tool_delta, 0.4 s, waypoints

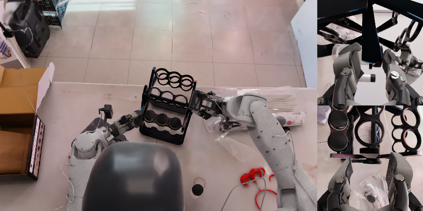R 162 896 508, -63 64 44, 27 -34 90, 57. L -65 1008 511, 81 5 59, 2 -100 6, 32. Camera 1241, 2 87 49, 100 -2 0

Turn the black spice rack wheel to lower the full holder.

R498498529501500501459 L500500500500500500483
